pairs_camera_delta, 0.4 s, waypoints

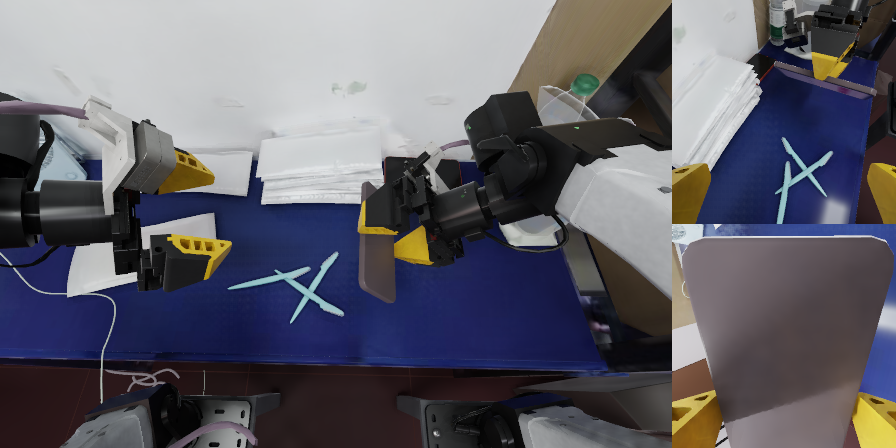R 63 18 421, -77 30 56, 63 45 63, 74. L -137 -15 339, 82 -4 56, 38 78 -49, 94. Camera 544, -1 -45 -89

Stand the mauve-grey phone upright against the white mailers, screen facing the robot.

R: position x=-28 y=-17 z=-28 rotation rx=+5.8 ry=-14.6 rz=-0.7 grip=-41 | L: position x=+23 y=+3 z=-7 rotation rx=+7.5 ry=+9.6 rz=+7.2
